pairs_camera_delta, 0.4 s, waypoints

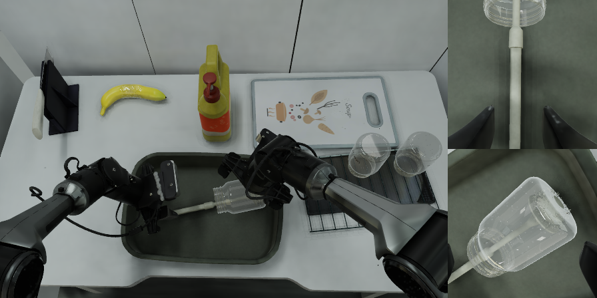R 53 83 813, -17 32 93, 85 53 -3, 98. L -118 129 839, 46 36 81, 19 86 -48, 37. Camera 869, -5 -46 -89

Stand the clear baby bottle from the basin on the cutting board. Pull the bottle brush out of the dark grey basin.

R: position x=-3 y=-2 z=-13 rotation rx=+7.9 ry=-2.2 rz=-23.4 grip=+1 | L: grip=+1
